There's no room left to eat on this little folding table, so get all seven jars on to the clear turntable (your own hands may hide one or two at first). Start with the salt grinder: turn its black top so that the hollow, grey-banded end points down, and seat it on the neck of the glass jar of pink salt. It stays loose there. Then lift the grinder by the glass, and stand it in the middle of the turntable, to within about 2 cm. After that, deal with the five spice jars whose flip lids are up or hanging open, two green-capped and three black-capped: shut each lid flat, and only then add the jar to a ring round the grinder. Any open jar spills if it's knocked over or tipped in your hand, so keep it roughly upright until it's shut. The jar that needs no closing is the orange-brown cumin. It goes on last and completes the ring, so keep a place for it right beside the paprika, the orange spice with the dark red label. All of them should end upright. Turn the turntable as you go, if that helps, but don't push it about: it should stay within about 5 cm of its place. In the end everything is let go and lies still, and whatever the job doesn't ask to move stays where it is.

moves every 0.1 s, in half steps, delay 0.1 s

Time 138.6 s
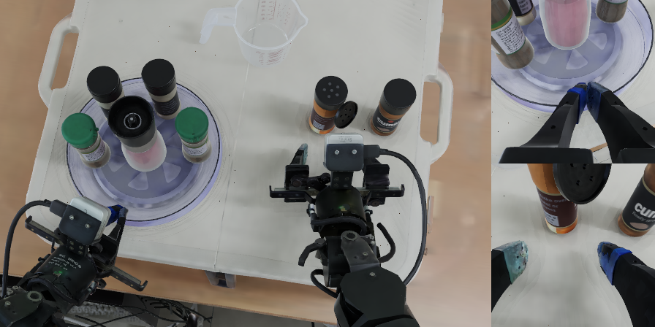C573 R528718325498549587600502501060e539660239 L463719302541551576588500452000e416651238

R494500501 L549512488494498501500
L544514495492498501500
R496498501 L540514500492500501500
L535512503494500503500
L527512504494500503500
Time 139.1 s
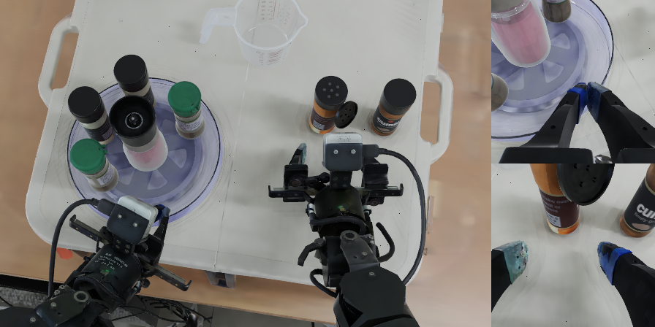C573 R528718325498549587600502501060e539660239 L475719303541550576588499452000e422655238

L521514503494500503500
L508512499494500503500
L499514494494500503500
L496496490494500503500
L494476491494498503500
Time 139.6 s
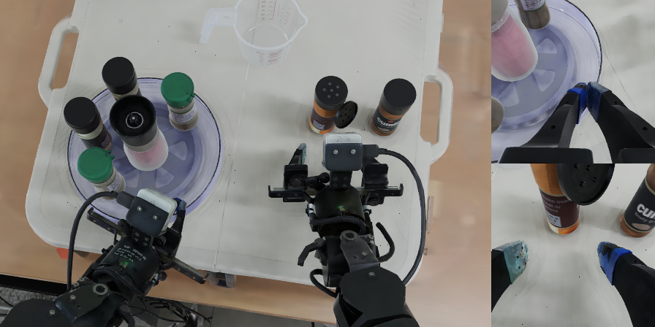C573 R528718325498549587600502501060e539660239 L478719305542551575588499452000e424656239

L491464481
L489464480
L486474478
L487478484
L488482488
